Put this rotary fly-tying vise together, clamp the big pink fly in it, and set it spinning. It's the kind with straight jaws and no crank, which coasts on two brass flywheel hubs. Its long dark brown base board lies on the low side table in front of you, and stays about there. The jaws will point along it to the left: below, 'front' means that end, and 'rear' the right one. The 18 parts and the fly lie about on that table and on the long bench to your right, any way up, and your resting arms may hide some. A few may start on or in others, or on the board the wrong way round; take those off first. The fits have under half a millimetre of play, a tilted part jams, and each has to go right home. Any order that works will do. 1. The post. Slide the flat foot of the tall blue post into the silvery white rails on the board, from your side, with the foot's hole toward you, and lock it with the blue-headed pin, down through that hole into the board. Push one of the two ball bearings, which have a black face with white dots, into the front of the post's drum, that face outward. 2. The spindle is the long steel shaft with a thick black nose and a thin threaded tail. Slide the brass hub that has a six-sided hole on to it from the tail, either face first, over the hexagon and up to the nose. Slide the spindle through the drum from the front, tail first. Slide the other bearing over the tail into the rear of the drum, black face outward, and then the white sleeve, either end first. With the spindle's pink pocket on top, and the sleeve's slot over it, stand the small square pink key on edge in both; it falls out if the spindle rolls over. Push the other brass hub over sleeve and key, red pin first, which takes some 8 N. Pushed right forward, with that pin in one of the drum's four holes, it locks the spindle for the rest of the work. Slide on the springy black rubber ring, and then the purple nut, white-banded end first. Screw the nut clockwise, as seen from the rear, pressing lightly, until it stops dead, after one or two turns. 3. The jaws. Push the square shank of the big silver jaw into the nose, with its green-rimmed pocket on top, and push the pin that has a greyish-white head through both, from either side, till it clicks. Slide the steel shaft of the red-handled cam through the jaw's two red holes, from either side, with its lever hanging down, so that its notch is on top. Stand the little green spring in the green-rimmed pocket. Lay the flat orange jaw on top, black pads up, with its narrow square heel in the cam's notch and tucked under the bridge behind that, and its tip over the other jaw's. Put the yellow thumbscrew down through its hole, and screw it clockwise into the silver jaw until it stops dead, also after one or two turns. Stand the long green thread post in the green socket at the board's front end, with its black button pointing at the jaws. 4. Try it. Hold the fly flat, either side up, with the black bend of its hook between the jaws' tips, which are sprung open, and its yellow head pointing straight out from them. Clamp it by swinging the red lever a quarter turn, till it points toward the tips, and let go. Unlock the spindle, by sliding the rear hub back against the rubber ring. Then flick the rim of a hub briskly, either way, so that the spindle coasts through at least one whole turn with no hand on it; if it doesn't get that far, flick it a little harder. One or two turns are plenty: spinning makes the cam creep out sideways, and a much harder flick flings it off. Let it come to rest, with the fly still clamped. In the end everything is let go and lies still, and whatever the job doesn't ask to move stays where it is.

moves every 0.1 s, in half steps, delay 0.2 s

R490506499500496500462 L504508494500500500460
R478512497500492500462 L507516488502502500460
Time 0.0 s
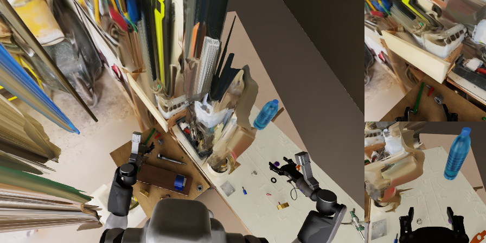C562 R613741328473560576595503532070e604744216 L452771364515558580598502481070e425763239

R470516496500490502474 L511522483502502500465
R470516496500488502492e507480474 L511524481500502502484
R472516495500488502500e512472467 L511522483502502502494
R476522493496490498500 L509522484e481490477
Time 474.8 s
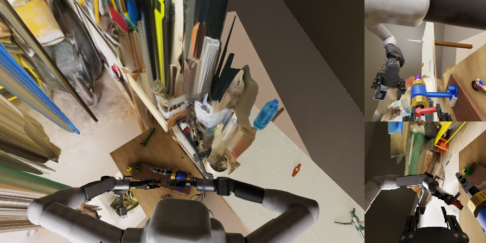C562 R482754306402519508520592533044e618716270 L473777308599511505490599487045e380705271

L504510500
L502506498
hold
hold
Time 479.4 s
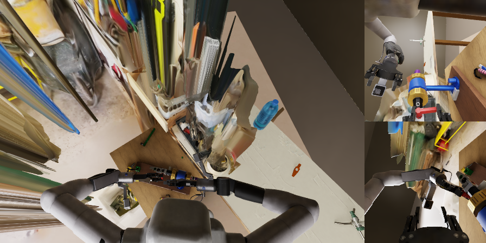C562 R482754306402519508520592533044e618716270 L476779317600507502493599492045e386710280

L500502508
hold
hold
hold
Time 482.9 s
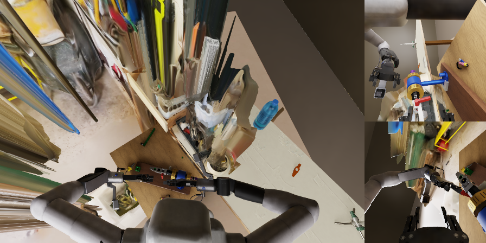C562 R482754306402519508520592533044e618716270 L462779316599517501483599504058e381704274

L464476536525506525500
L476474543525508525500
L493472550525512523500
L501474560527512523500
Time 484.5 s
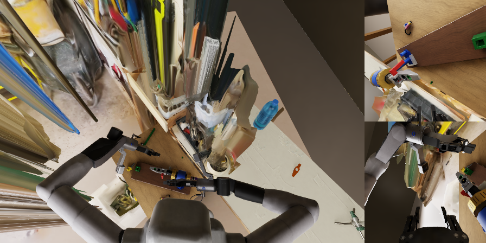C562 R482754306402519508520592533044e618716270 L471774347569572496445556562020e389695288

L559530515511516519500
L557524509509516516500
L552530505511516517500
L552540507513518521500
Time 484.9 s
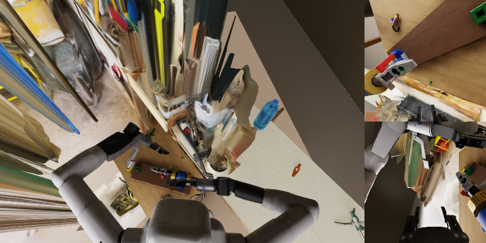C562 R482754306402519508520592533044e618716270 L482778351559580494446545572020e398696298

L544528498509514514500
L534532500509514518500
L534542502513518523500
L542544500517522525500
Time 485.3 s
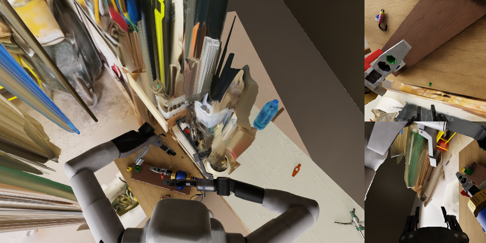C562 R482754306402519508520592533044e618716270 L490784353548588496449532580020e408696305

L534544500517522525500
L528542499515520525500e566490529
L526538499513518521500e561488525
L518526503511514515500
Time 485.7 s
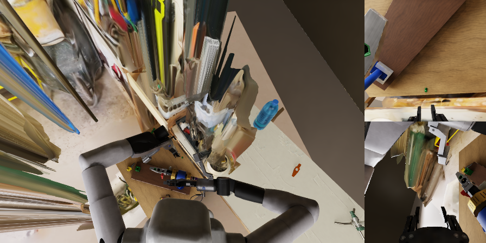C562 R482754306402519508520592533044e618716270 L497792354531595502457513589020e418696311

L510522503506508510500
L508520502504504506500
L506522500
L506520500502502502500
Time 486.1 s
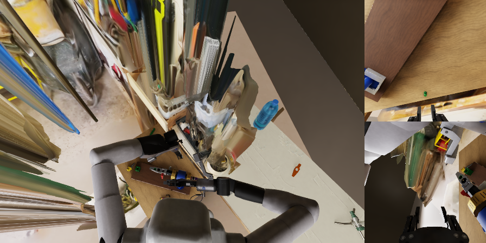C562 R482754306402519508520592533044e618716270 L500797354522597506463503593020e427695314

L504518502502502504500e520496505
L506516500e522494505
L506514502502504504500
L504510502
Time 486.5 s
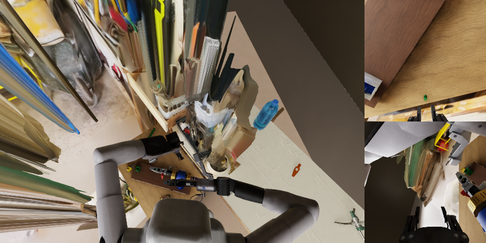C562 R482754306402519508520592533044e618716270 L501801354520598507464501593020e430696315

L504506500
L502504500
L502504500
L502502498
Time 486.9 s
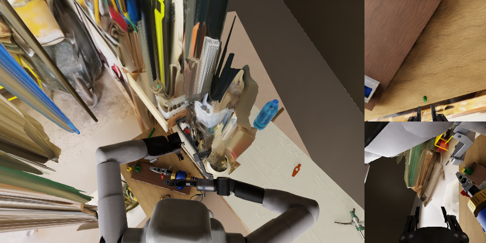C562 R482754306402519508520592533044e618716270 L501803354519598507466499594020e432696316

L502502498
L502502498
L502502498
L502502498
L502502498
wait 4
L504514500500506500500
L508526502500512500500
L506530500500512500500
L504522502500508500500
L502516500
L502514502
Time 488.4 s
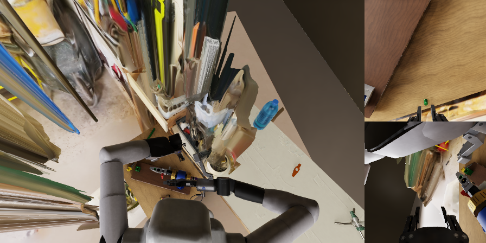C562 R482754306402519508520592533044e618716270 L503807355520598506473499596020e435698316

L502516502
L502516500
L502512500
L500506500500500500493
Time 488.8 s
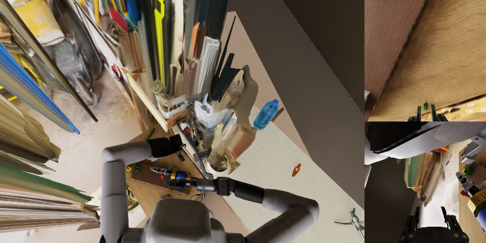C562 R482754306402519508520592533044e618716270 L503810355520598506474499596020e436700316

L500504502500500500493
L500504500500500500493
hold
L500500500500500500488
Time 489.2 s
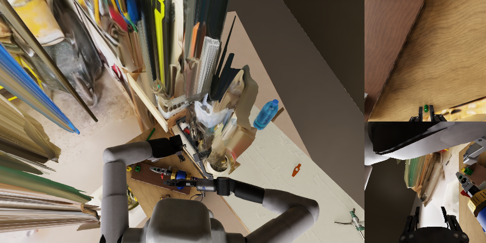C562 R482754306402519508520592533044e618716270 L503811355520598506474500596014e437701316

L500500502500500500489
L500500502500500500493
L500500500500500500494
L500500500500500500494
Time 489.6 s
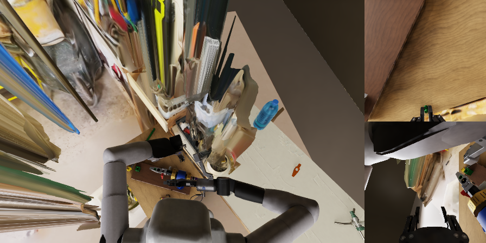C562 R482754306402519508520592533044e618716270 L503812355520598506474500596008e437701316

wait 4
L500472500
L498444500
L474422509
L451416515498500500494
L429418518496500502494
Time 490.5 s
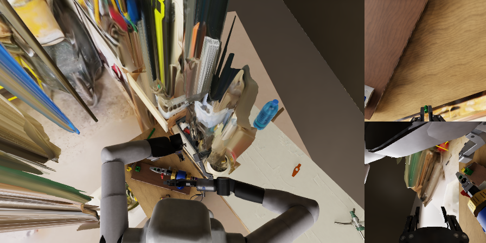C562 R482754306402519508520592533044e618716270 L503805354520598505474500597008e435697316

L421420520
L419422512498500502494
L420420502496500502494
L425424482494500502494
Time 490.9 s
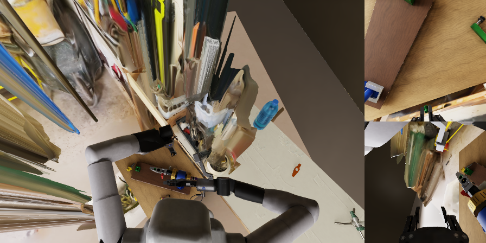C562 R482754306402519508520592533044e618716270 L489790356519598502475503597008e425685313

L426426468494500502494
L446444453
L463458446498500500494e442480459
L473466441494500500494e450488462
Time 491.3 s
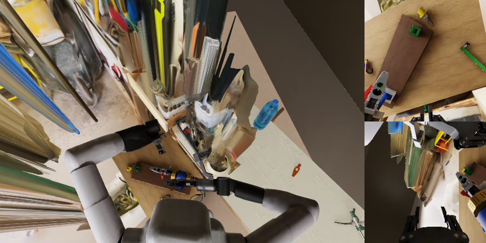C562 R482754306402519508520592533044e618716270 L475776351517599497476507597008e414674306

L481472443
L489478446498500500494
L493484450
L496488462
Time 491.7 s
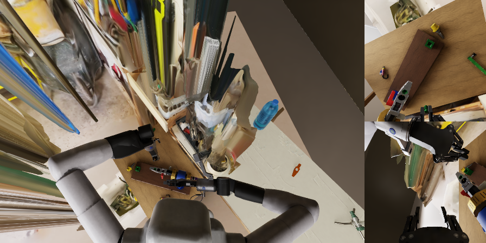C562 R482754306402519508520592533044e618716270 L469771340516599494475509596008e405671299

L496490470498500500494
L499498480
L499506486
L499512488
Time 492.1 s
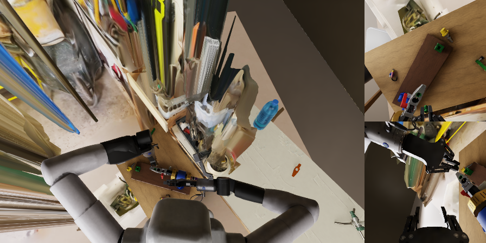C562 R482754306402519508520592533044e618716270 L468769333515599493476510596008e401671296

L499512486
L497510488
L497510488
L499510488
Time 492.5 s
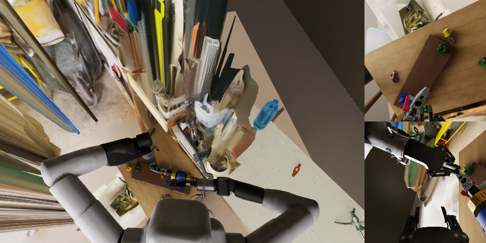C562 R482754306402519508520592533044e618716270 L468771330515599493476510596008e401672296

L500506492
L500502496e504494500
hold
hold
